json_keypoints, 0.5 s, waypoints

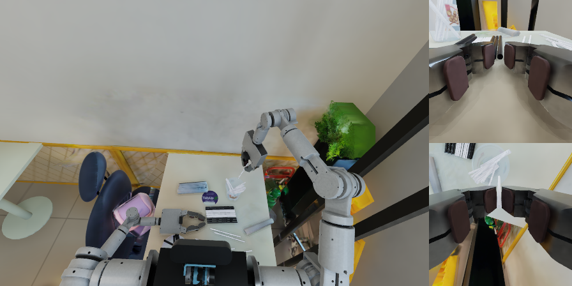R 589 -219 358, 14 2 -99, 91 38 14, 19. L 359 19 21, 8 -99 -12, -100 -8 -4, 26. Camera -53 -19 1335, 64 0 -77, 4 -100 3
{"right": {"points": [572.1, -221.4, 476.4, 570.9, -226.3, 354.9, 606.3, -211.5, 360.2]}, "left": {"points": [349.4, 138.2, 34.7, 336.7, 17.6, 19.6, 382.2, 21.2, 21.5]}}

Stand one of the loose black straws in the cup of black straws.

{"right": {"points": [572.1, -221.6, 476.3, 571.1, -226.5, 354.9, 606.2, -211.8, 360.1]}, "left": {"points": [349.4, 138.2, 34.7, 334.3, 17.5, 19.6, 384.3, 21.4, 21.5]}}
